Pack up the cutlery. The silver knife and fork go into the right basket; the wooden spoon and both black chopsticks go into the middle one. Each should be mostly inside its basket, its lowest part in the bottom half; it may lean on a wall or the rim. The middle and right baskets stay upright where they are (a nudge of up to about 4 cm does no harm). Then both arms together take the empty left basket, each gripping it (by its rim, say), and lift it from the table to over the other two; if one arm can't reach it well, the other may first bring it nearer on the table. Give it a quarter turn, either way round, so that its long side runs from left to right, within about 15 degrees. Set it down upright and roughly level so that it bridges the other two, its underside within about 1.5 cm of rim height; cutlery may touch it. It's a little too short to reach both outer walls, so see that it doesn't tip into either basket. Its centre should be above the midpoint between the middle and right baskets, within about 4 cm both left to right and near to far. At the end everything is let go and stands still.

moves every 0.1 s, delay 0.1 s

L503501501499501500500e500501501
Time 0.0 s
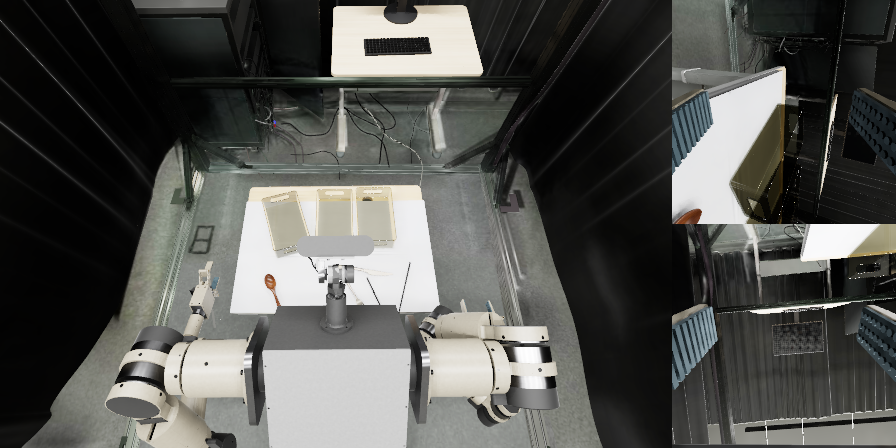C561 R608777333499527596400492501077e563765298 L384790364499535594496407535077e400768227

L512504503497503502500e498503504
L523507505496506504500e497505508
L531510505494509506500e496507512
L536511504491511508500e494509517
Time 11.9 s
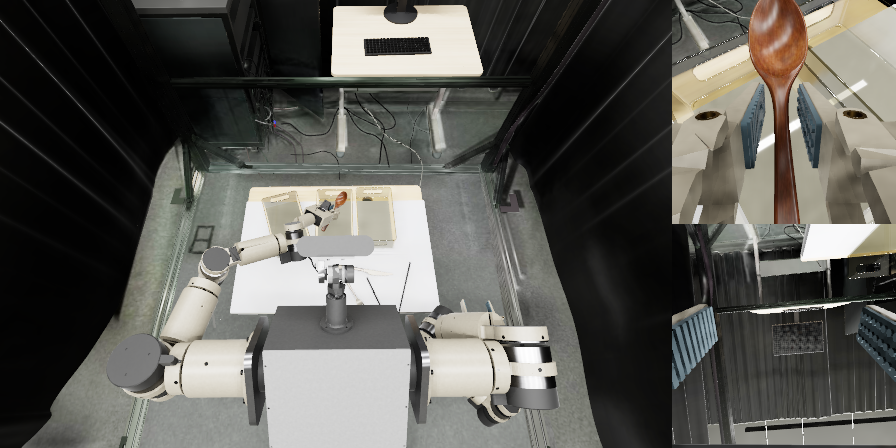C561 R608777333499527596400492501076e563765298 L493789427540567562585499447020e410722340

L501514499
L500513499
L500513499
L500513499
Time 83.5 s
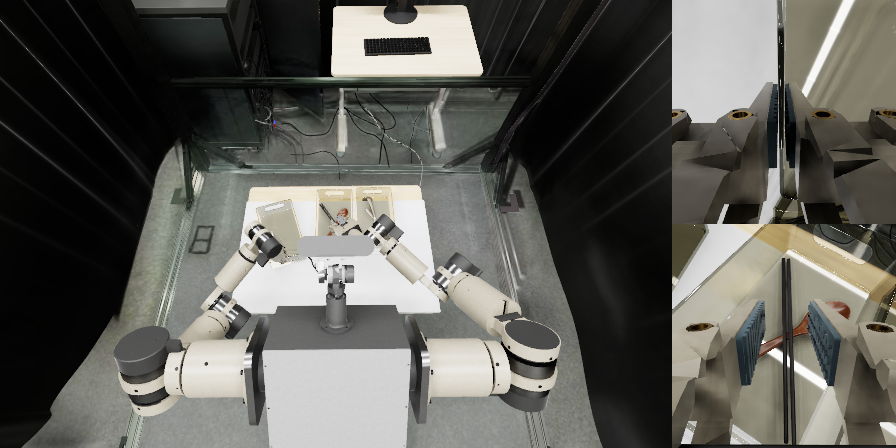C561 R493796417470570565585489551026e573743331 L447809379520597510469497595004e402758321

R503500492498500500500 L496500487e506510488
R502500492 L497500487500501500497
R502499492498500500500 L495500487500502500497
R503500492497501500500 L495500487
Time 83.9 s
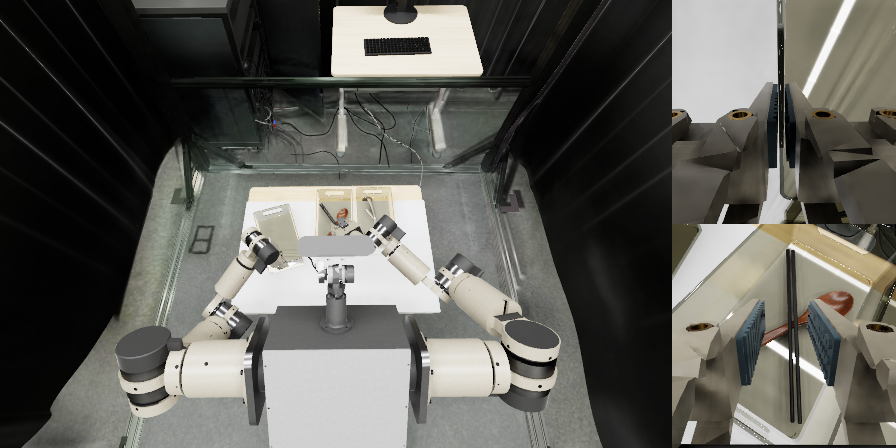C561 R494796414470571563585490552026e574745330 L445809373520597510469497595004e403762317

R502500492 L495500487500502500497
R502500491498500500500 L495500487
R502500492e504498503 L495500489500502500497e504507489
R502500492498500499500 L495501488500503500497e504507489
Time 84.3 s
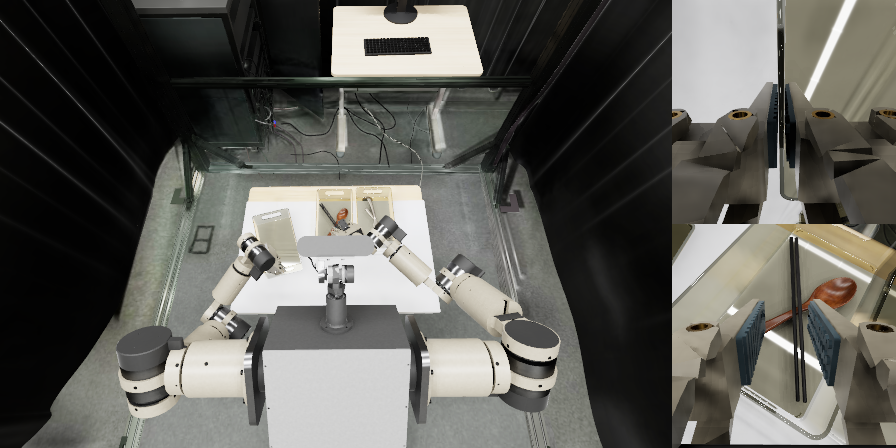C561 R495796410470574561585492551026e576745330 L443809368520598509472497596004e402765313

R503500492498500499500 L496500487500503499497
R502499492498501500500 L494500487500503500497
R502500492497501500500 L495500487500504500497
R502500491 L495500487500504500497
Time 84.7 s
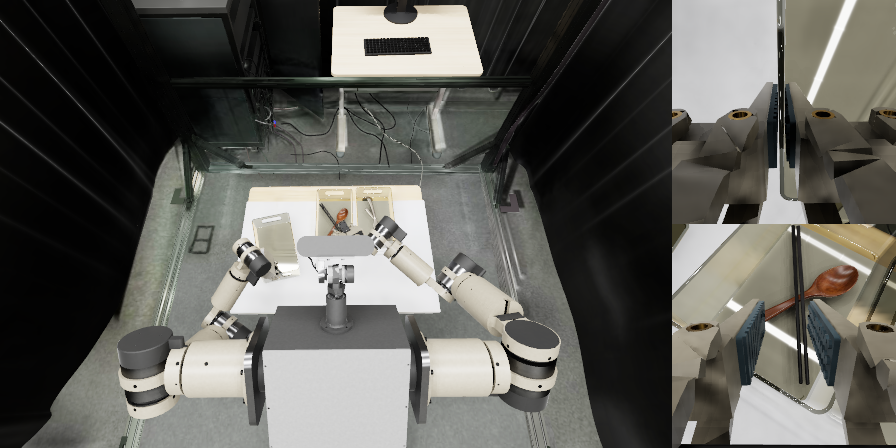C561 R496796406471576558586493551026e577745331 L441809362521598508477497597004e402768310

R502500492498500500500 L495500488500504500497
R502501492 L495500488501505500497
R502501492498500500500 L495500487501506500497
R502501492497501500500 L495501487500506500497
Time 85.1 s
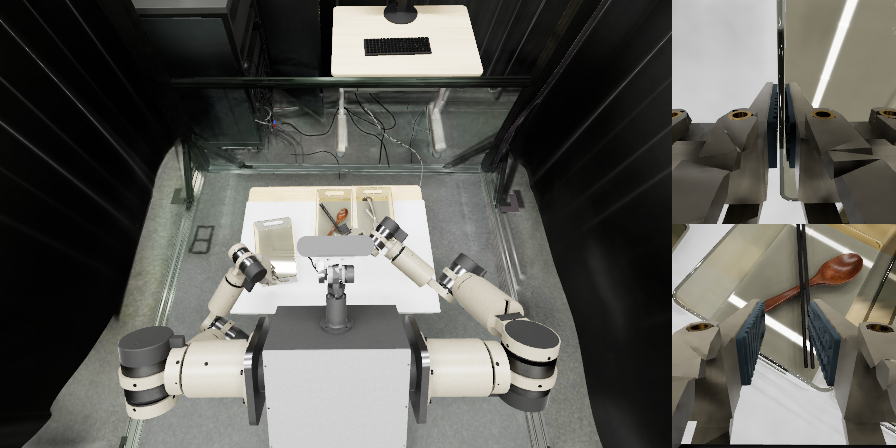C561 R497796403472578556586494551026e578746331 L439809357521598507484497599004e400770307

R502500492 L495501487500506500497
R502500492498500500500 L495500488500506500497
R503501492 L495500488500507500497
R502501492498501500500 L496500487500508500497
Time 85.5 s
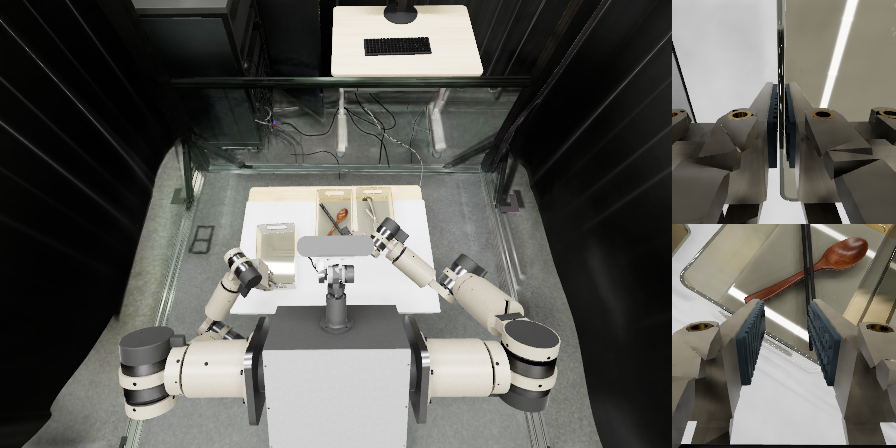C561 R498796399472580554586496551026e579747331 L437809352522598505494497600004e398771304

R502502491497501500500 L496500486500509500497
R502501492 L496500487500509500497
R502501492498500500500 L497500487500509500497
R502501491497500499500 L497500487500511500497e486501499
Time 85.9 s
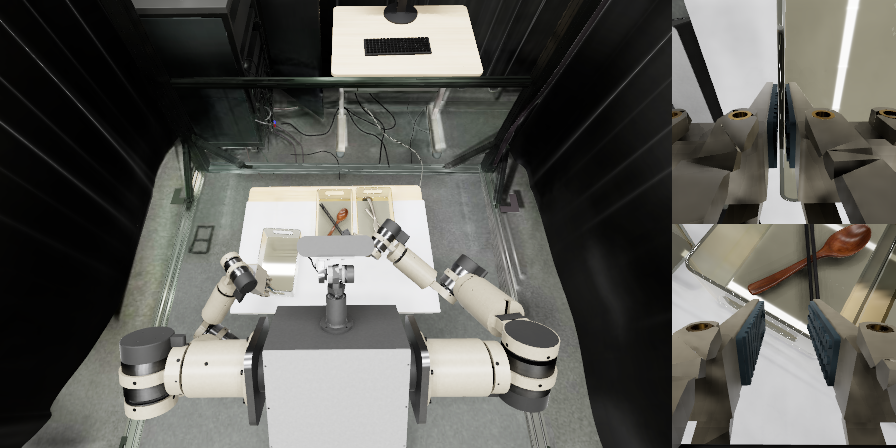C561 R499796396473581551586497551026e579747331 L435809346522598501507497600004e395772302

R502501492 L497500487500511500497e484500500
R502501492498501500500 L497500488501511500497
R502502492 L499500487501513500497
R502501492498500500500 L501500486500515500497
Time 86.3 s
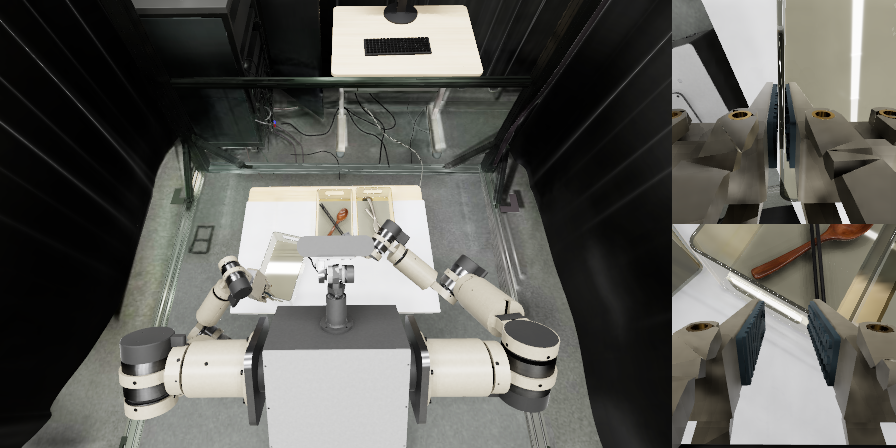C561 R500797392474583549586498550026e580748330 L434809340522598498525497597004e391773302

R502502492 L503500487500517500497
R502502493498501500500 L505500490500518500497
R502501493 L507500491500518500497e492494510
R502501493498500500500 L510499495500518500497e493492514
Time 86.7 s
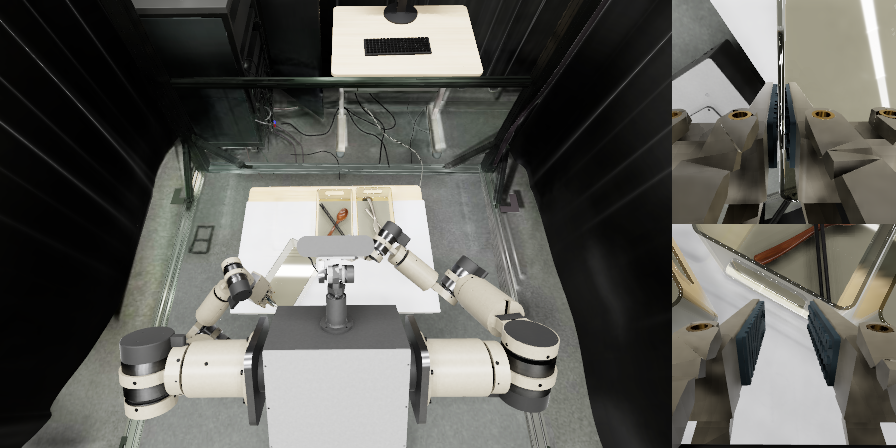C561 R501798389474585547587499550026e580748330 L436809335521597492549497587004e390772304

R502502492497500500500 L510500499501518500497
R502502492 L512500503501515500497
R502502491498501500500 L512499505500513500497
R502502491 L512499506500513500497
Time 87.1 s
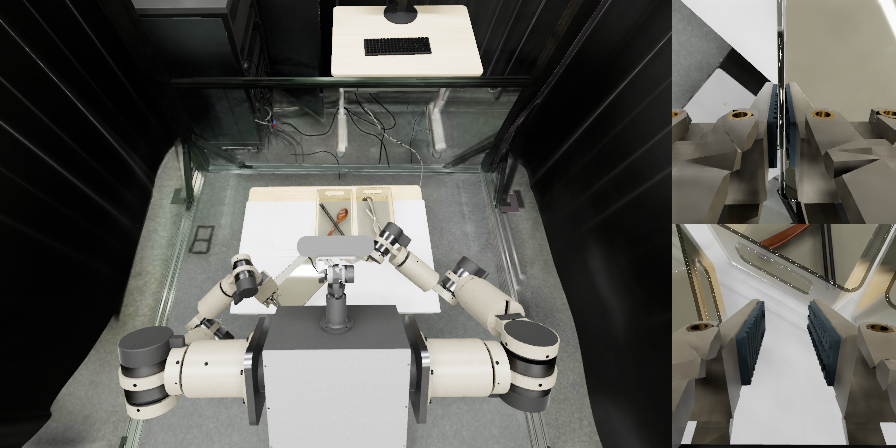C561 R502798385474586544587500550026e581749330 L441809335518598487569497572004e389768309

R502502492498500500500 L511500508500511500497
R503503492497500500500 L510500509500509500497
R502502492 L509499509501508500497
R502502492498501500500 L508499509501507500497e502490512
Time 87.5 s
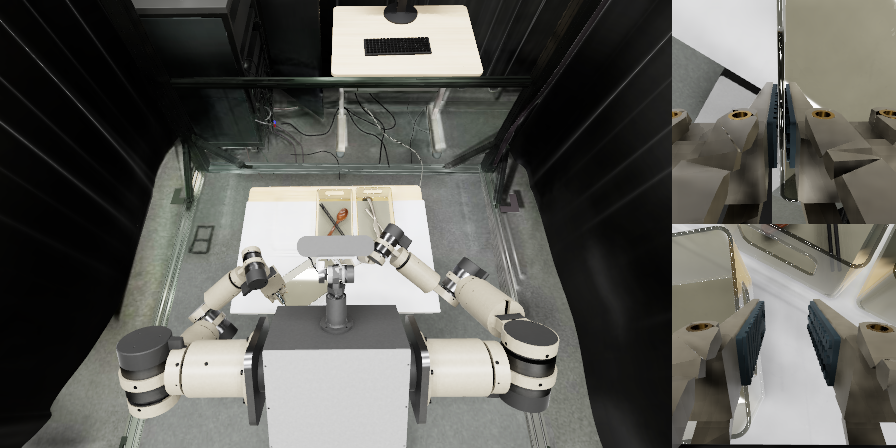C561 R503799381475588541587502550026e581750329 L445809338516597484580497560004e392764315

R501502495 L505500505500504500497e500493508
R501501496 L504500505500503500497
R501501494498500500500 L506500506500505500497
R501502494 L506500507500505500497
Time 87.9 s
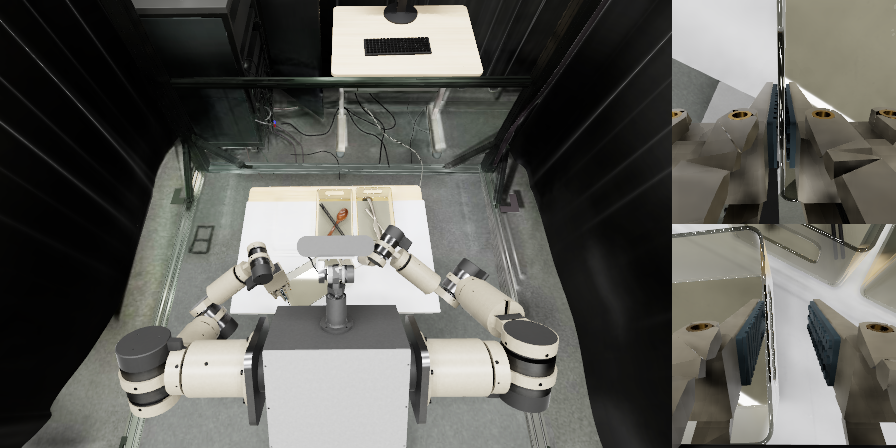C561 R504800379475589539587503549026e582751329 L448809341514597483584497554004e394761318

R501502496 L505500506500503500497
R501502496499500500500 L504500505501503500497
R501501498 L502500503501502500527
L501500501500500500527
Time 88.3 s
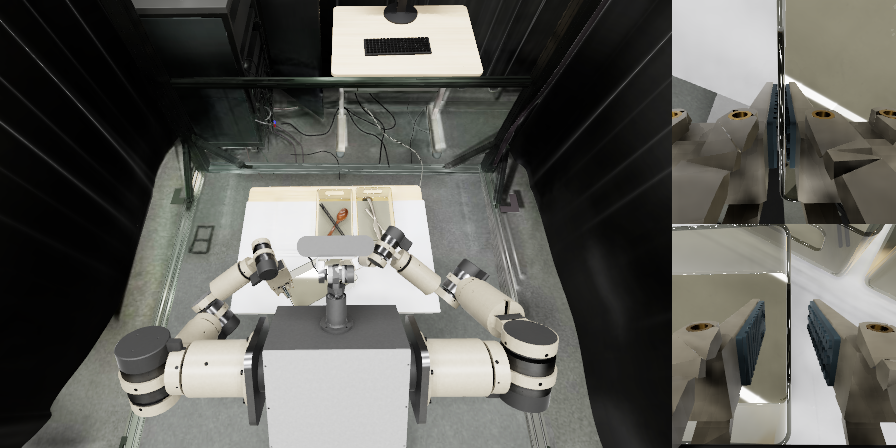C561 R504801377475589538587503549026e582751328 L450809344513598483587497550006e395759321

L500500500500500500521
hold
hold
hold
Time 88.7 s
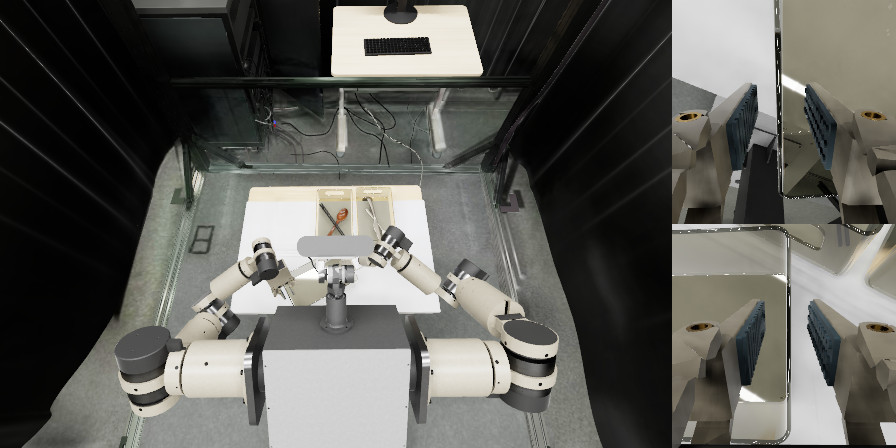C561 R504801377475589538587504549026e582751328 L450809344513598483587497549029e396759321

hold
L500497500506500503500
L500495500511500506500
L500496500510500505500
L500496500509499505500
L500496500509499505500
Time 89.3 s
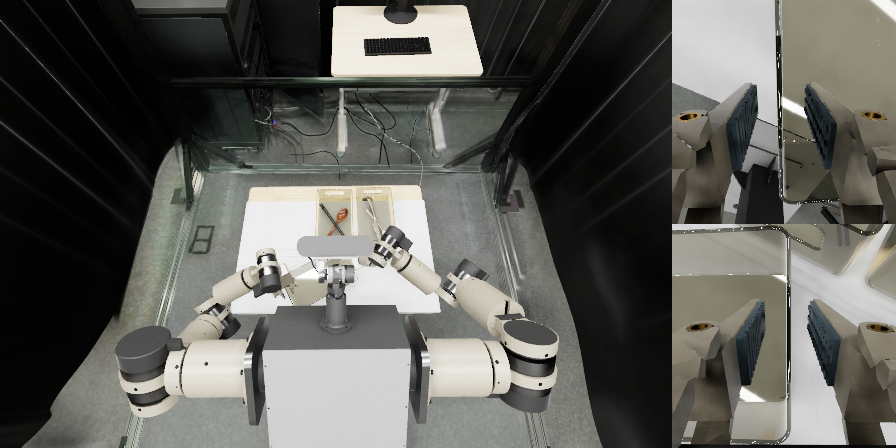C561 R504801377475589538587504549026e582751328 L449807344506600497587497549029e397760319

L500496500509500504500
L500497500508500504500
L500497500506500504500
L500497500506500503500
